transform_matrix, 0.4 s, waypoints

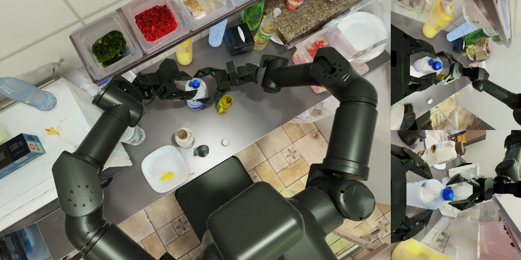R 512 -116 168, 33 90 -30, 94 -34 1, 90. L 508 -123 233, -9 -76 -65, -99 12 0, 49. Camera 238 29 1006, 14 -8 -99, -51 -86 0
right matrix: 0.093 0.940 0.329 0.512 0.287 -0.341 0.895 -0.116 0.953 0.011 -0.301 0.168; gripper: 0.090
left matrix: -0.078 -0.993 -0.094 0.508 -0.643 0.122 -0.756 -0.123 0.762 0.002 -0.648 0.233; gripper: 0.049

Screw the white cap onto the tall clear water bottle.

right matrix: 0.106 0.940 0.325 0.512 0.298 -0.341 0.891 -0.117 0.949 0.003 -0.317 0.164; gripper: 0.095
left matrix: -0.083 -0.992 -0.091 0.508 -0.637 0.123 -0.761 -0.126 0.766 -0.005 -0.642 0.237; gripper: 0.058
